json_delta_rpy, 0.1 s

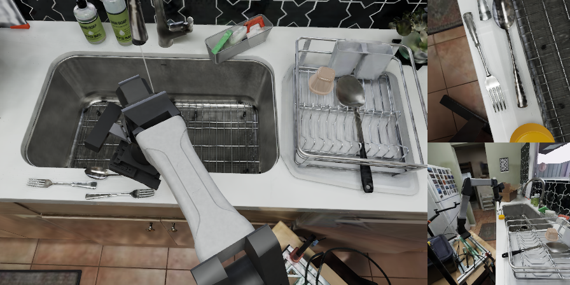R 403 -71 388, 29 25 -92, 49 -87 -8, 53. Camera 150 0 1001, 33 -31 -89, -69 -73 0

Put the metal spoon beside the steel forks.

{"arm": {"position": {"x": -2.9, "y": -2.0, "z": 1.9}, "rotation": {"roll": -0.3, "pitch": 0.3, "yaw": -0.3}, "grip": 0.74}}
